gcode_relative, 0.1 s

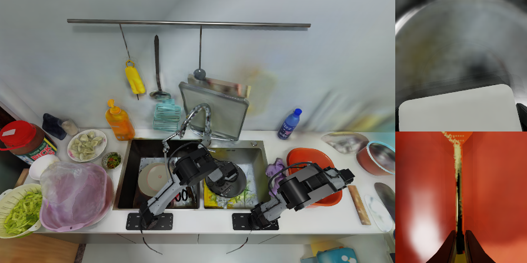R 153 -485 233, 32 -2 -95, -5 -100 0, 9. L 225 -114 59, 19 -22 -96, -78 -62 -1, 89. Camera -185 41 1178, 56 -2 -83, 0 -100 2

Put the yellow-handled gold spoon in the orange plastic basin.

T1 G91 G1 X0.0 Y-0.5 Z0.3 A0.0 B0.0 C0.0 S0.0
T2 G91 G1 X0.3 Y0.1 Z0.1 A0.2 B0.1 C-0.1 S47.8
